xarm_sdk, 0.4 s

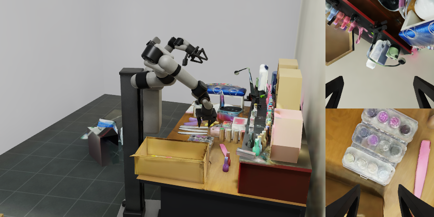R 334 -230 164, -10 32 -94, 97 25 -2, 49. L 322 253 409, 79 2 -61, -33 85 -41, 89. Base. Camera 306 -1975 890, -10 93 -34, 99 11 0
right.set_servo_cartesian([334.2, -230.5, 164.1, -179.0, -19.7, 103.9])
right.set_gripper_position(464)
left.set_servo_cartesian([321.6, 253.0, 408.7, -146.0, 42.9, -133.9])
left.set_gripper_position(845)
base.move(0.0, 0.0, 0.0)

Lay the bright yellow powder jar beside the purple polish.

right.set_servo_cartesian([297.7, -259.8, 165.6, -179.2, -21.3, 106.5])
right.set_gripper_position(472)
left.set_gripper_position(843)
